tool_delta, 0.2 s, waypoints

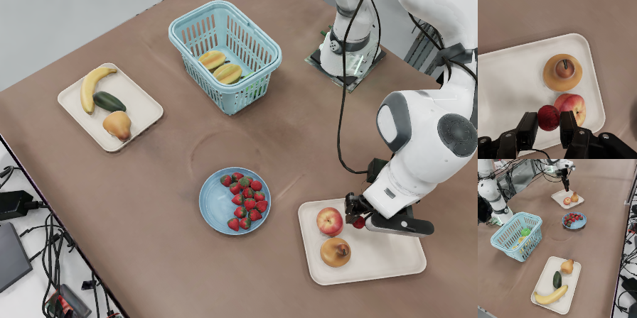R 288 833 263, -14 99 -8, -99 -13 9, 25. Camera 966, 0 89 45, 100 0 0

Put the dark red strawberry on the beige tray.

R524462524495499490475
